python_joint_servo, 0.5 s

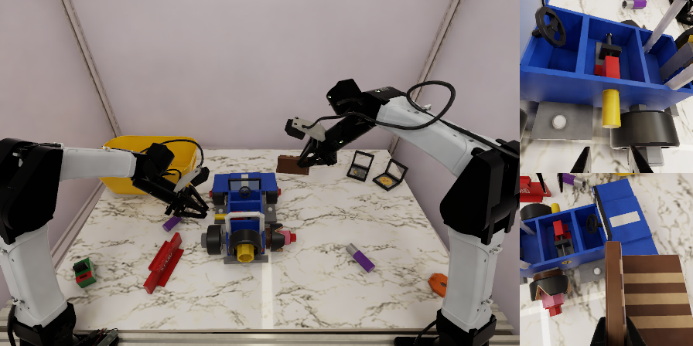R joints 26 114 114 -63 -32 -45, 384 -117 224, 13 65 -75, 98 -20 -1, 12. L joints -19 109 72 -39 55 53, 319 155 97, -11 -82 -57, -96 -6 27, 30. Camera -161 -1 647, 76 0 -65, 0 -100 1
right.servo_j([0.457, 1.986, 1.998, -1.106, -0.559, -0.777])
right.gripper.move(0.012)
left.servo_j([-0.326, 1.897, 1.249, -0.674, 0.961, 0.930])
left.gripper.move(0.030)

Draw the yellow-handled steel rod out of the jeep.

right.servo_j([0.328, 2.016, 1.854, -0.955, -0.655, -0.889])
right.gripper.move(0.000)
left.servo_j([-0.336, 1.885, 1.264, -0.670, 0.971, 0.919])
